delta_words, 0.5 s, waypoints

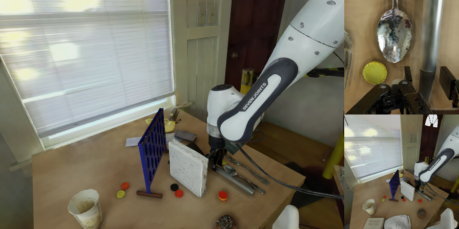R 153 553 566, 1 100 -1, -72 0 -69, 38. Camera 587, -3 47 88, 100 6 0

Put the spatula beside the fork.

R left 7 down 18 away 2 cw 1 tipleft 1 close 38
